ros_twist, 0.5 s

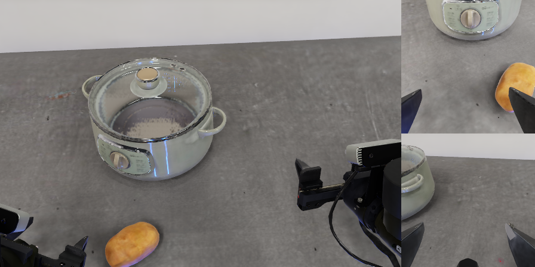R 305 -186 167, 91 20 -37, 19 -98 -8, 84. L 227 222 122, 76 -25 -59, -35 -93 -6, 88. Camera -35 24 610, 68 -3 -74, -5 -100 0

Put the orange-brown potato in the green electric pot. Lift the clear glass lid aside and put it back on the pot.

right_twist: {linear: {x: 0.074, y: 0.119, z: 0.047}, angular: {x: -0.08, y: 0.10, z: 0.24}}
right_gripper: {position: 0.079}
left_twist: {linear: {x: -0.010, y: -0.076, z: -0.010}, angular: {x: 0.16, y: 0.34, z: -0.30}}
left_gripper: {position: 0.083}
